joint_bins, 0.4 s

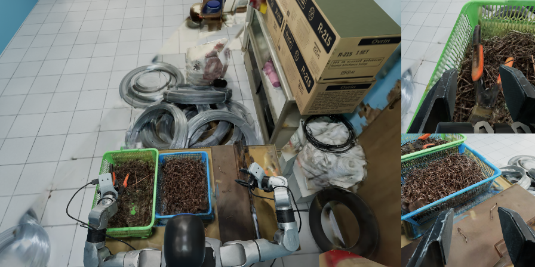R joints -18 -81 -12 1 60 32 66, 297 -206 162, 48 78 -40, 85 -53 -2, 44. L joints -11 83 24 -10 -97 60 36, 323 351 113, 79 29 -54, 25 -96 -14, 40. Camera -99 -47 1057, 57 -1 -82, -6 -100 -3

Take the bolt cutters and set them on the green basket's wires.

done
